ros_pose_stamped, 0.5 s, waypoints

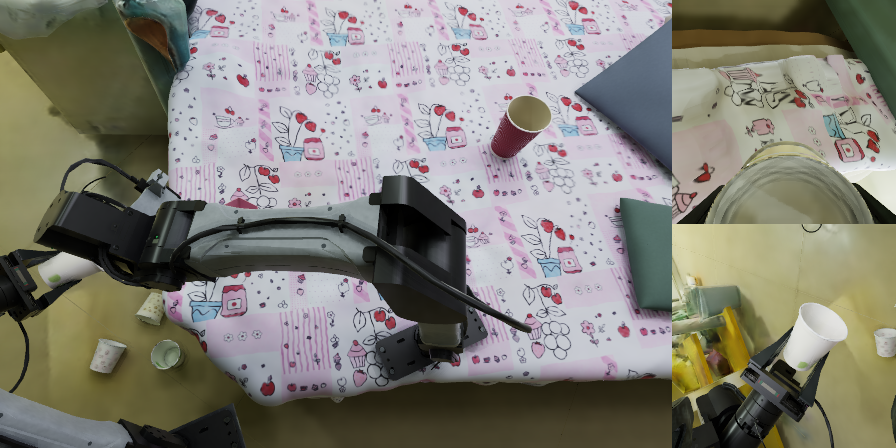R 312 203 620, 58 46 -68, -49 -47 -73, 98. L 369 337 457, 38 -68 -62, 92 18 35, 58. Camera 5 19 1161, 35 -23 -91, -39 -92 8
right_pose: {position: {x: 0.3116, y: 0.2030, z: 0.6199}, orientation: {x: -0.837, y: 0.373, z: -0.186, w: 0.356}}
right_gripper: {position: 0.0982}
left_pose: {position: {x: 0.3694, y: 0.3373, z: 0.4565}, orientation: {x: 0.626, y: 0.648, z: -0.128, w: 0.415}}
left_gripper: {position: 0.0575}

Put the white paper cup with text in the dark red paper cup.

right_pose: {position: {x: 0.3275, y: 0.2196, z: 0.6115}, orientation: {x: -0.829, y: 0.377, z: -0.196, w: 0.364}}
left_pose: {position: {x: 0.3560, y: 0.3117, z: 0.5268}, orientation: {x: 0.539, y: 0.652, z: -0.183, w: 0.502}}
left_gripper: {position: 0.0564}
